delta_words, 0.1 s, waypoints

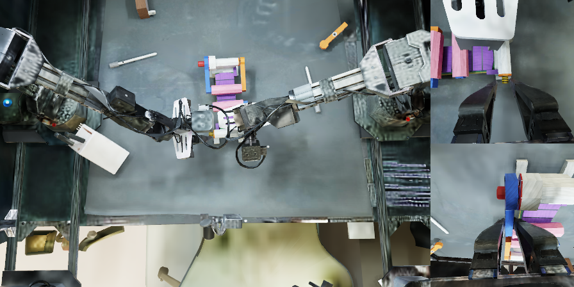R 78 969 265, 5 96 26, -99 7 -8, 12. L -31 962 210, 64 77 5, 7 1 -100, 19. Camera 1039, -1 98 18, 100 1 0

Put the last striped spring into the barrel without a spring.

R near 1 tipaway 0 close 12 L left 10 up 12 near 2 cw 1 tipright 1 close 1
